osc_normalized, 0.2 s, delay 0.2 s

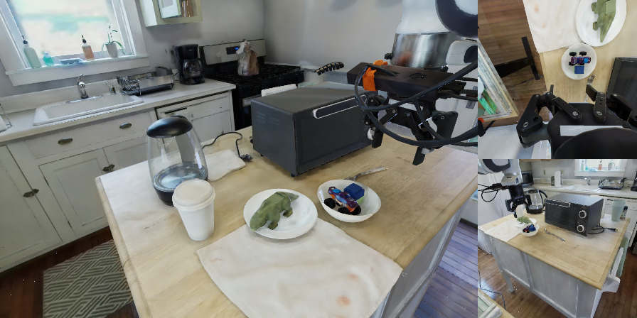R 454 -29 168, 1 -2 -100, 98 -18 2, 81. Camera 297 468 413, 71 -52 -47, -62 -78 -8

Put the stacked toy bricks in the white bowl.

[0.002, -0.002, -0.001, 0.000, 0.000, 0.000, -0.82]
